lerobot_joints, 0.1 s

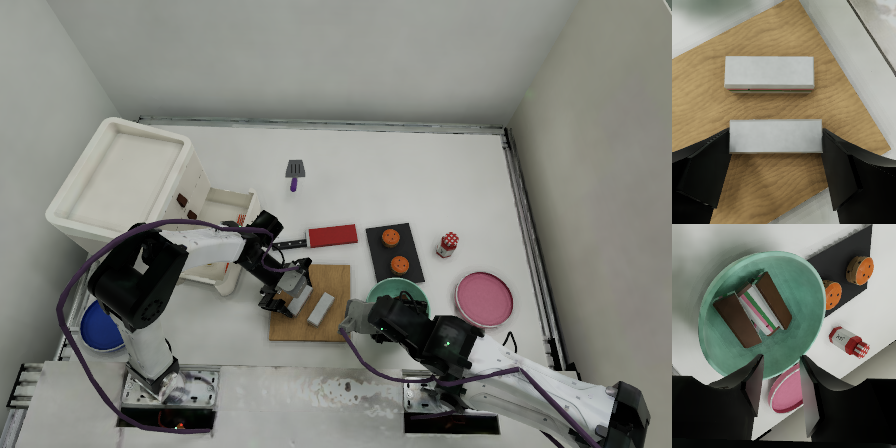R joints 61 46 31 -47 22 -30, 153 -199 118, 55 17 -82, 84 -13 53, 33. L joints -32 108 56 -33 56 84, 200 36 36, -40 -73 -56, -88 48 1, 79. Camera -89 -42 963, 47 0 -88, 3 -100 2
{"right_j1.pos": 61.1, "right_j2.pos": 45.7, "right_j3.pos": 31.2, "right_j4.pos": -47.4, "right_j5.pos": 22.5, "right_j6.pos": -30.0, "right_grip.pos": 36, "left_j1.pos": -32.0, "left_j2.pos": 108.3, "left_j3.pos": 55.6, "left_j4.pos": -32.8, "left_j5.pos": 55.5, "left_j6.pos": 84.2, "left_grip.pos": 87}

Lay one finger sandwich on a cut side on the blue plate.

{"right_j1.pos": 61.1, "right_j2.pos": 45.7, "right_j3.pos": 31.2, "right_j4.pos": -47.4, "right_j5.pos": 22.5, "right_j6.pos": -30.0, "right_grip.pos": 37, "left_j1.pos": -32.0, "left_j2.pos": 108.3, "left_j3.pos": 55.6, "left_j4.pos": -32.8, "left_j5.pos": 55.5, "left_j6.pos": 84.2, "left_grip.pos": 82}
